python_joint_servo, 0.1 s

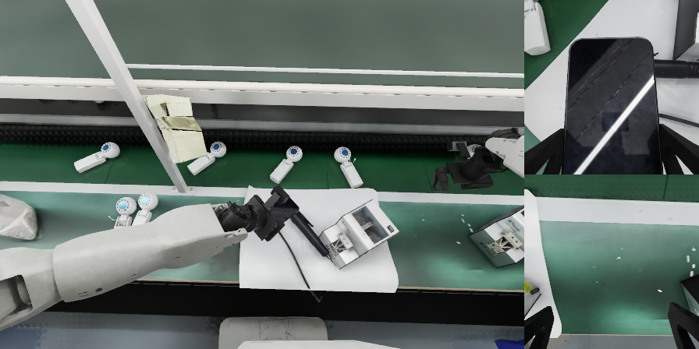R joints -68 -71 101 83 -109 -54 -19, 519 -517 199, 1 0 -100, 1 -100 0, 90. L joints 37 48 -82 -109 59 35 -17, 438 27 168, 37 -45 -81, -78 -62 -1, 73. Torso joints -120. Base. Head 0 60. Camera 163 62 899, 50 -1 -87, -1 -100 1
right.servo_j([-1.180, -1.233, 1.758, 1.441, -1.896, -0.950, -0.336])
right.gripper.move(0.090)
left.servo_j([0.638, 0.829, -1.428, -1.902, 1.026, 0.616, -0.304])
left.gripper.move(0.073)
torso.move(-0.120)
base.move(0.000, 0.000, 0.000)
head.move(0.000, 1.051)

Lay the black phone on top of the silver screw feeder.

right.gripper.move(0.089)
left.servo_j([0.659, 0.735, -1.430, -1.901, 1.029, 0.668, -0.338])
left.gripper.move(0.055)
